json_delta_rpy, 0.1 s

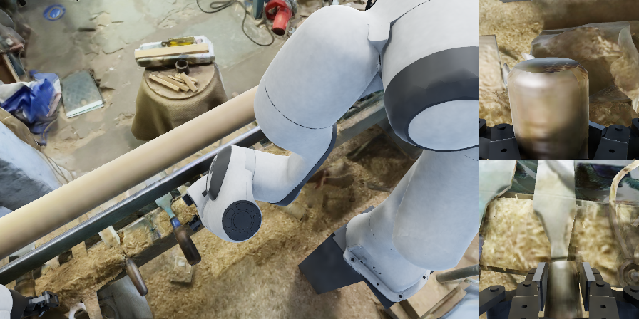R 297 13 33, 44 5 -90, 12 -99 0, 26. L 277 440 95, 0 0 -100, 11 99 0, 0. Camera 30 78 865, 37 -23 -90, -54 -84 -1

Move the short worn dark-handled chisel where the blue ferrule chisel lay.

{"right": {"position": {"x": -0.7, "y": 0.0, "z": 6.1}, "grip": 0.00}}
